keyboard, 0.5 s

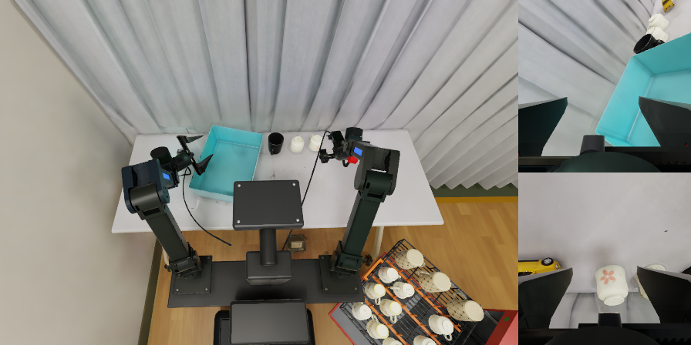R 324 919 568, -17 89 42, -98 -9 -19, 77. L -210 788 533, 71 16 69, 34 78 -53, 84. Camera 993, 0 88 47, 100 0 0

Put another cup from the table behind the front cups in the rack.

R> a25 r9 w59 i2 q3 l2
